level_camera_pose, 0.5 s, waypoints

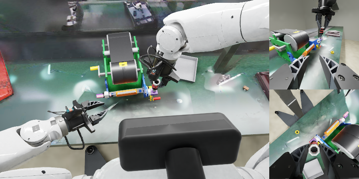R 90 638 406, -13 99 -6, -80 -7 60, 28. L -125 691 317, 76 32 56, 59 0 -81, 39. Camera 872, 0 87 50, 100 0 0
R522660351487599494420493560028 L469673329576532556559500419039

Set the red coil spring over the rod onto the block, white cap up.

R523663352487599494420493560000 L469673329576532556559500420040
